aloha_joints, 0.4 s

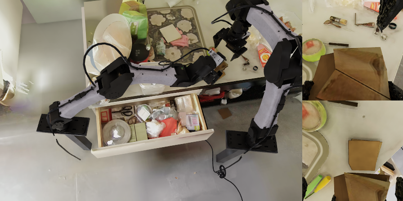R joints 18 116 104 -79 -4 61, 359 -268 556, -4 6 -100, -69 -73 -2, 91. L joints -70 149 123 -3 -23 -12, 300 -230 524, 64 -63 -45, -70 -71 -1, 73. Camera -261 19 1340, 41 2 -91, 9 -100 2
[-1.225, 2.597, 2.149, -0.056, -0.400, -0.203, 0.78, 0.314, 2.016, 1.818, -1.384, -0.070, 1.062, 0.97]

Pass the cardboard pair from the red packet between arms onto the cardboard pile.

[-1.224, 2.718, 2.176, 0.042, -0.399, -0.195, 0.72, 0.174, 2.110, 1.873, -1.234, 0.007, 0.278, 0.91]
